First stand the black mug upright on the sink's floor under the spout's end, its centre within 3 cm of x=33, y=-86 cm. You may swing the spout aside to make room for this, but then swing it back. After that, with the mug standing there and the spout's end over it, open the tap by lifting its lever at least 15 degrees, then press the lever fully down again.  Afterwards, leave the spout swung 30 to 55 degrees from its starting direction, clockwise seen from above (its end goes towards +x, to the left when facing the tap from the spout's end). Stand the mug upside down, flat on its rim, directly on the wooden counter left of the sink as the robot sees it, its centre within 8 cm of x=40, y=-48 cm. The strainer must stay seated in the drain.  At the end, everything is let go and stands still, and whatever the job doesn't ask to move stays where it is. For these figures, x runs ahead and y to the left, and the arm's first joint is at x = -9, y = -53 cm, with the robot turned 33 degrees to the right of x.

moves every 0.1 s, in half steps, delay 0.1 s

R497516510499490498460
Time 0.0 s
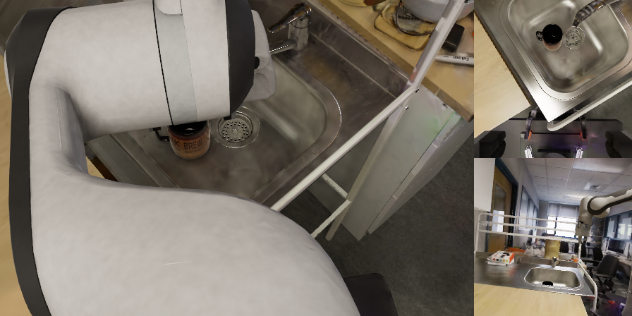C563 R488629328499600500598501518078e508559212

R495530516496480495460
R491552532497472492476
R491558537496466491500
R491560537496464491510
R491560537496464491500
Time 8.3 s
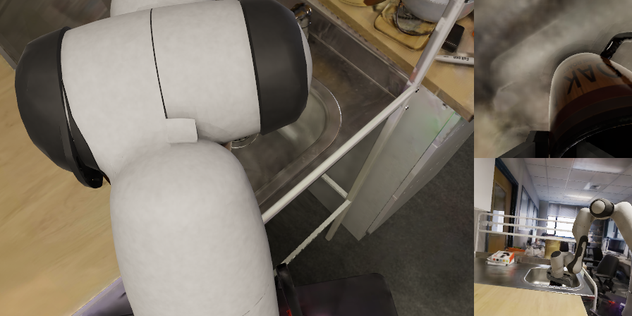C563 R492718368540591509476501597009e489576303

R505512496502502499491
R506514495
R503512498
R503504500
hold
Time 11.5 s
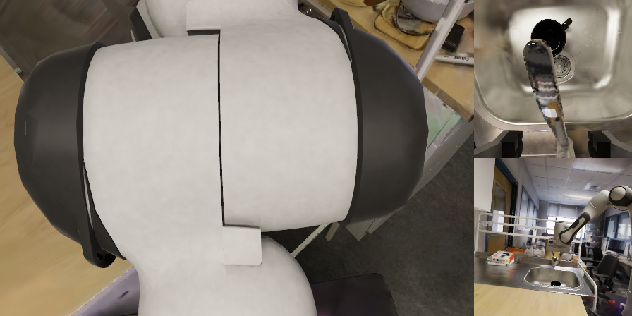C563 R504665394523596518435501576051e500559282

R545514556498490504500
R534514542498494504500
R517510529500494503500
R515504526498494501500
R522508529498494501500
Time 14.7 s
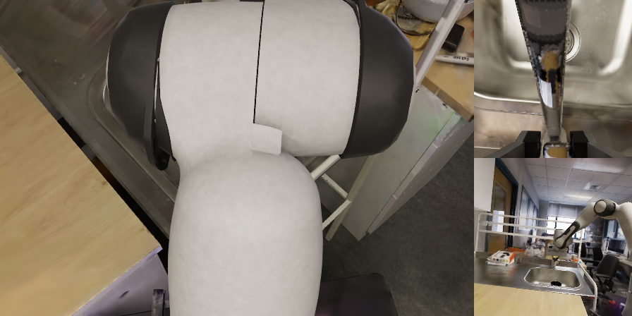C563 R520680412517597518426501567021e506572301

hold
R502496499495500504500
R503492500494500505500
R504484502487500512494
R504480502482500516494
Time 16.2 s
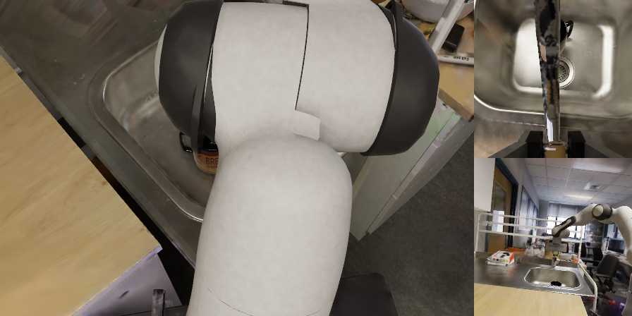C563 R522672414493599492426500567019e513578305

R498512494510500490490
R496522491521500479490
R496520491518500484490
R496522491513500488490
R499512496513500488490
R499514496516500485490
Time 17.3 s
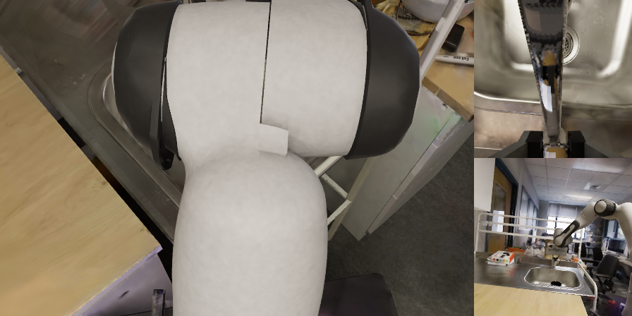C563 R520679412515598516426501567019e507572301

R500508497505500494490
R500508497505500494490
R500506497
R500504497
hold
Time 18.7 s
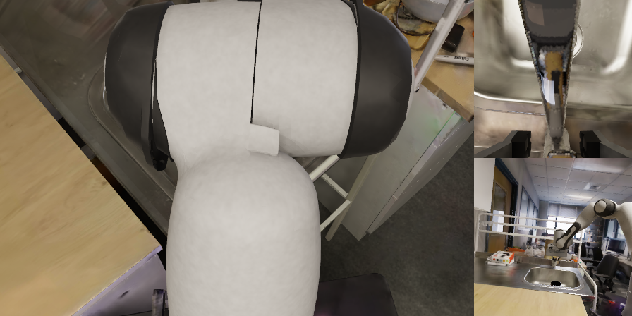C563 R520681411519596519426502568038e506572301

R496498505
hold
R490482490498498504500
R481464479493498508500
R484454452487496510500
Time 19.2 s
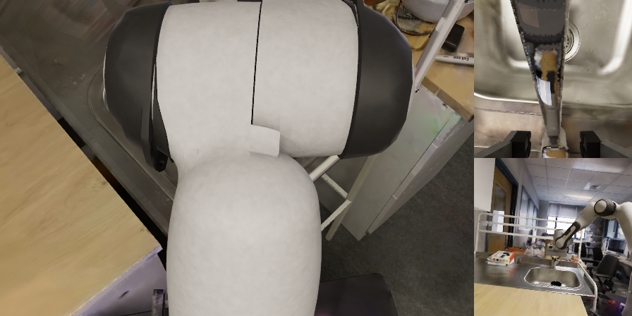C563 R519679411517597518426501567038e506571299

R494460436486496511500
R501482452490496510500
R508496451493496508500
R515504443492496509500
R520504427490498510500
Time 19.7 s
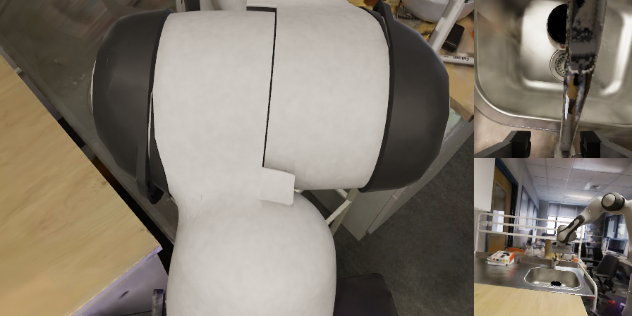C563 R518673398509599509424501565038e507564290

R502504430492498509500
R477516434490496507500
R469520446493496508500
R463516458495496506500
R453514468495494506500
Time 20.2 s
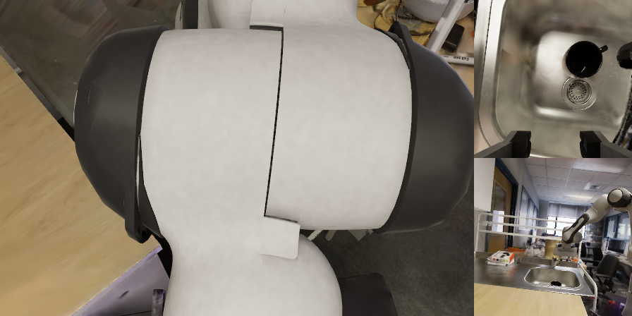C563 R516676382502600501422501563038e507560283

R459512479495496504500
R462502499498494501500
R458496514502490499500
R437498530500484500500
R434502543500482500500
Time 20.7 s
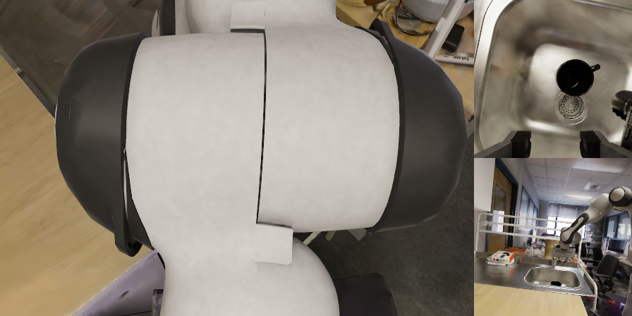C563 R504677381500600499417500556038e505560283

R454502542500486500500
R460502546500486500500
R455502550499486498500
R457502553499486498500
R461502555500488500500
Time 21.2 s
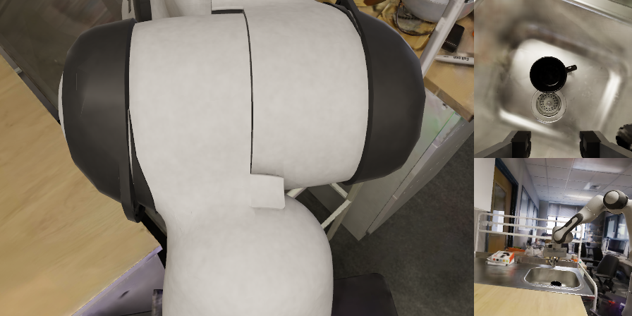C563 R491677392500600499410500544038e503564291

R468500554500488500500
R470500556500488500500
R479500536497494500500
R486500528500496500500
R491500527500494500500
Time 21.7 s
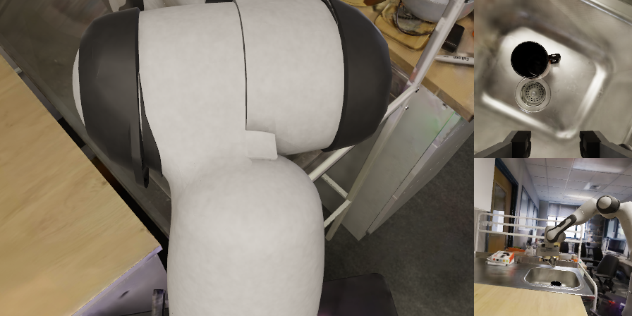C563 R484678403500600499407500536038e502571299

R489500531500494500500
R491500527500496500500
R493500520
R493500518500496500500
R494500515
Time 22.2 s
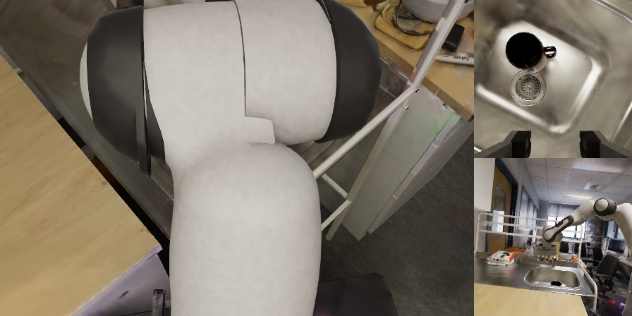C563 R482678409500600499405500532038e501574303

R495500516500496500500
R493500518
R493500513
R495500506
hold
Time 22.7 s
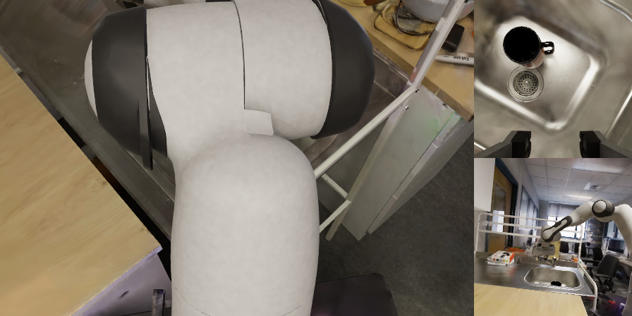C563 R481678412500600499405500530038e501576305

hold
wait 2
R504500479499498498500
R507500457
R519500435494488499500
R528502431491482502500
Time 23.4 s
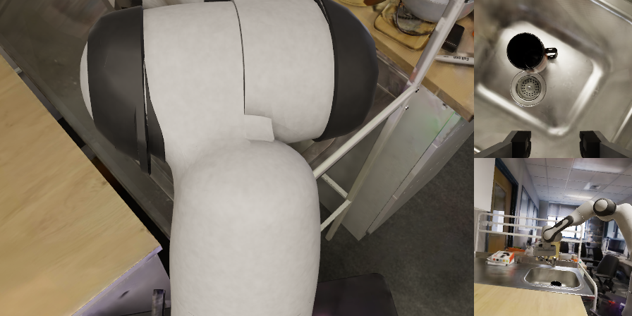C563 R482678407501600497404501528038e501574303

R525504451491486502500
R526508455490482503500
R528512448486474501500
R528510454488482501500
R525522463491484502500
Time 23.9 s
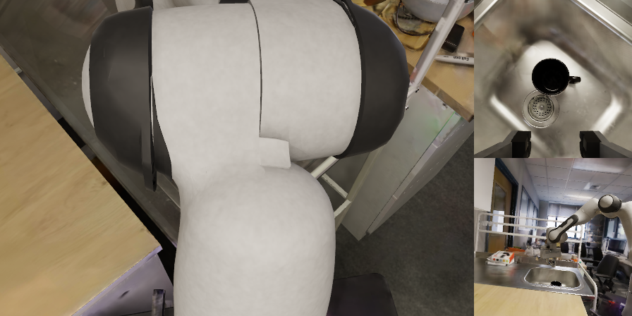C563 R489680393501599487401503510038e504569297

R521538461488478501500
R522540463487482500500
R521544474490484500500
R516550478491482502500
R514562472488482501500
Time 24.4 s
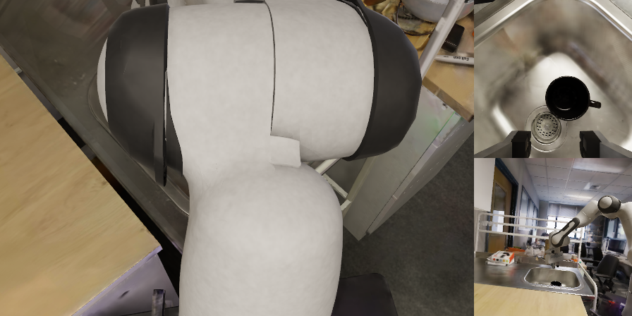C563 R494690385504597478400503494038e506570298

R512542486494490502500
R510526490496492501500
R508522491497490500500
R509532486494492499500
R508528491496494501500
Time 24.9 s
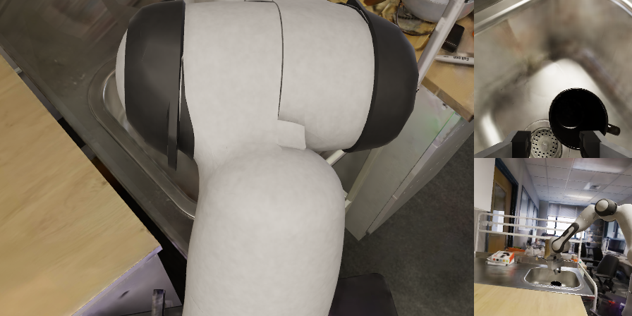C563 R497700380506596472401501484038e508574302

R508518494497494500500
R505514496498494501500
R504514495
R504514495498496501500
R506512495
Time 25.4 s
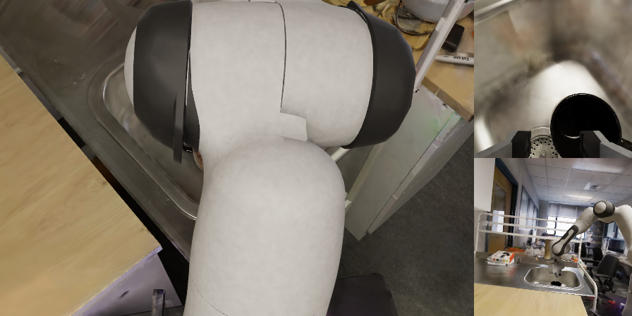C563 R498705378507595470402500479038e509576305

R506514495497496500500
R505510496
R502504499
hold
hold
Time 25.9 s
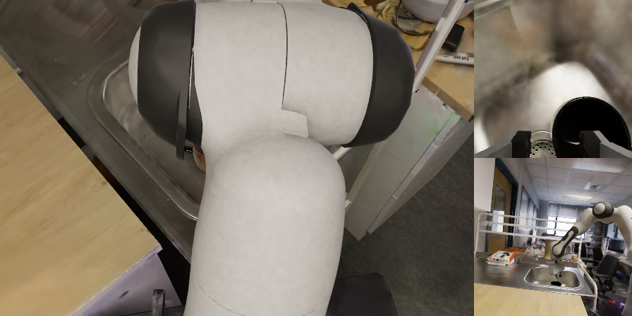C563 R499707377507595469403500477038e509578306

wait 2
R500518500
R498540501
R498564504
R498570507
R499540506
R500522503
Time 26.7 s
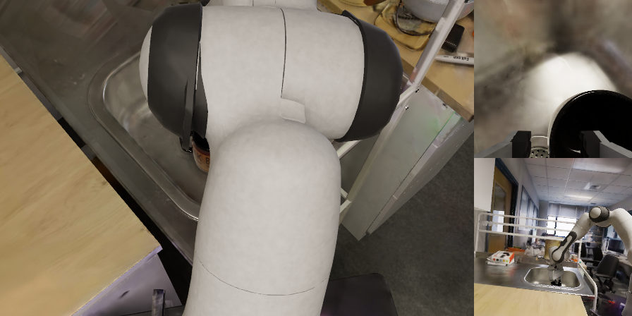C563 R498719377507595469403500477038e509583311

R502514499
R502516499502500499462
R500510500502500499462
R500500503502500499478
R500498500500500500490
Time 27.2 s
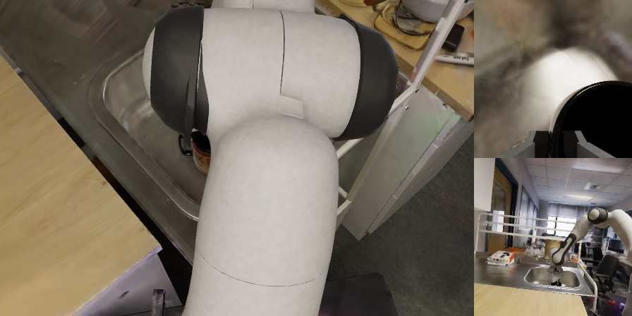C563 R498722377508595469403500477010e509585312

R501500502500500500490
R501500502500500500490
R500458500
R500418500
R499428498
R498474497
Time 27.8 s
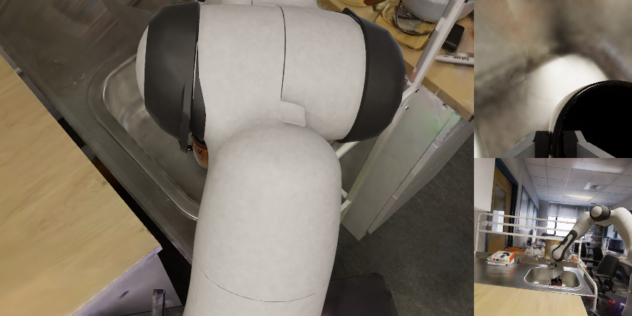C563 R498712378508595470403501477010e509581309

R498520497
R501512502
R502490506
R500490500
R496504495
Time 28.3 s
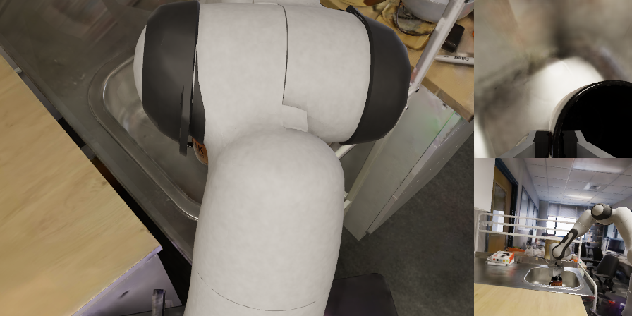C563 R499711378508595470403501477009e509579308

R499506498
hold
hold
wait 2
R497472492500508500490
R493446485500514500490
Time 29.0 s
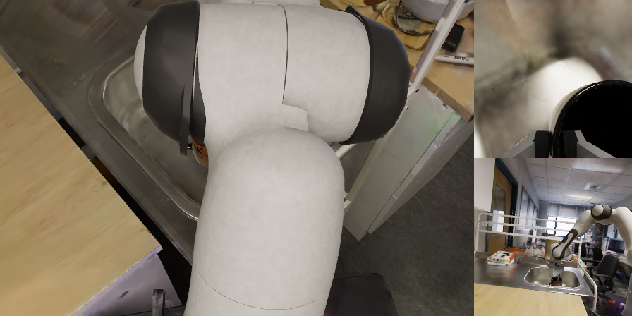C563 R498711377507595469402500478009e509578307

R486408475500518500490
R483394471500522500490
R474400462500524500490
R470410457498524501490
R454432442498524501490
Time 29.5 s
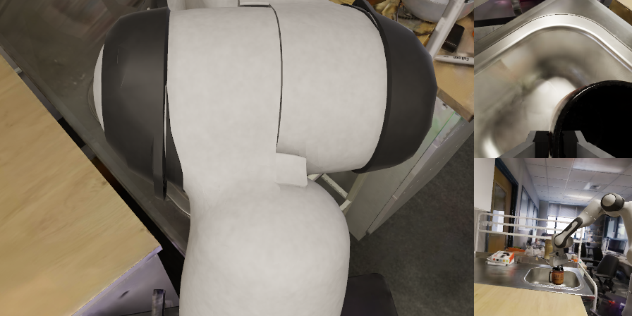C563 R494688371502595468400501497009e506566292

R443444435500526500490
R442464436502522499490
R449478446502516499490
R455486454501516502490
R473492471501510502490
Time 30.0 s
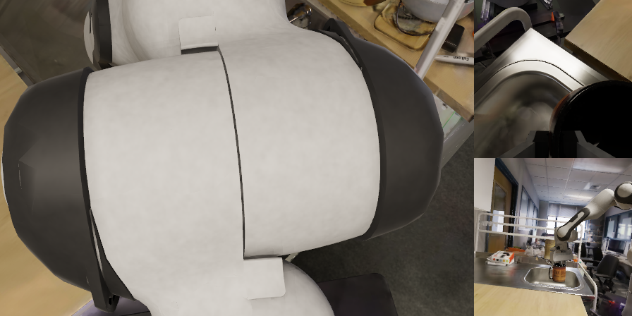C563 R480677356495595468401501516009e501557276

R469494469503510500490
R459496463500514500490
R447498447500516500490
R466496465502510499490
R470498470503510500490
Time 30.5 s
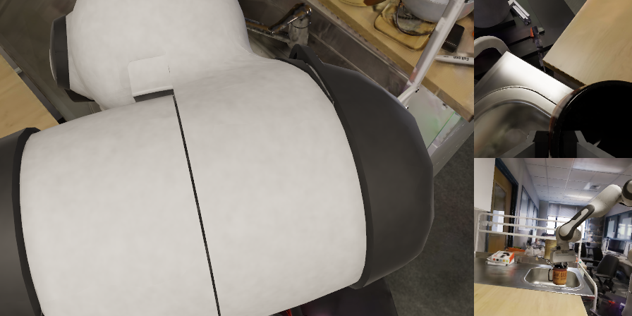C563 R470675345492595469404501527009e497554267

R462502463500514500490
R446502448500516500490
R462498463502510499490
R470498470503510500490
R466502465501514502490
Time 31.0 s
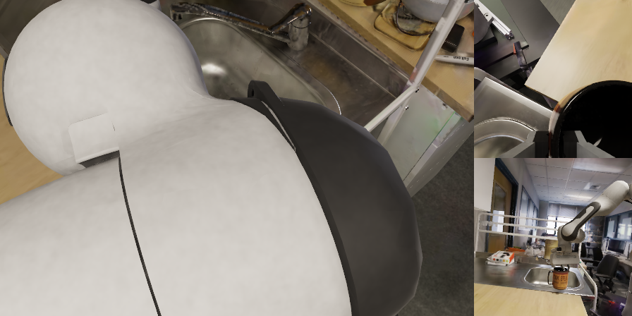C563 R461675335489595470407501537009e494552259

R447502447502516499490
R462500463502510499490
R467498470503510500490
R463502465501516502490
R447502447502516499490
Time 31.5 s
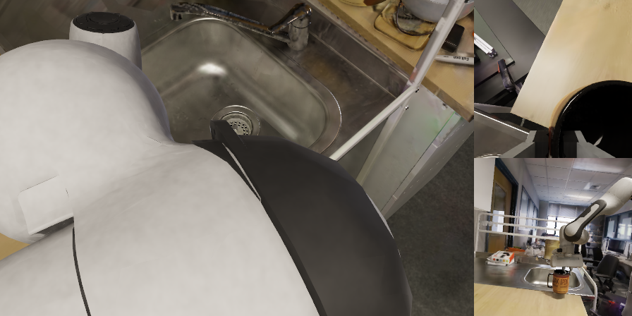C563 R451675326485595471412500548009e492552252

R462500463502510499490
R471504475501508502490
R473512478501510502490
R463514465502508499490
R469508473502506499490
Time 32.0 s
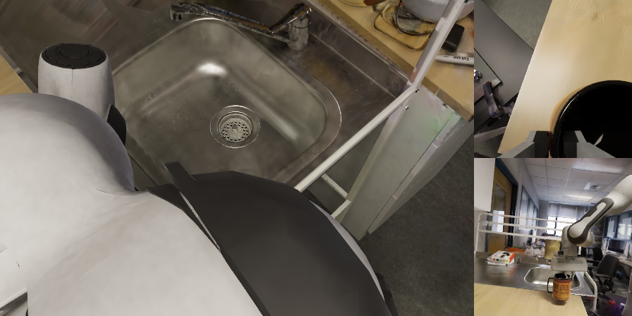C563 R442677316482595473417501556009e491552247

R483508488
R488514494
R486518491
R487514493
R490510497
